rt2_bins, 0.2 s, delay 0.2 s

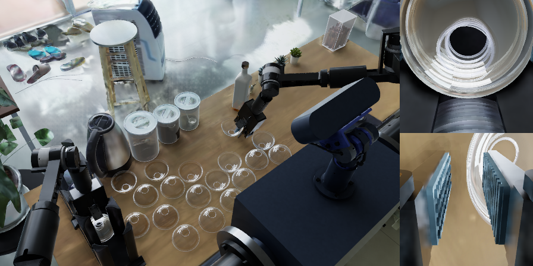R 536 -338 43, 36 -4 -93, 93 -9 36, 19. L 505 320 76, 1 3 -100, 6 100 3, 74. Camera -120 393 1114, 53 -42 -74, -62 -79 0

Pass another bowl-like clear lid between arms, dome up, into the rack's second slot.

0 129 128 128 128 128 128 195 128 128 127 128 128 128 34
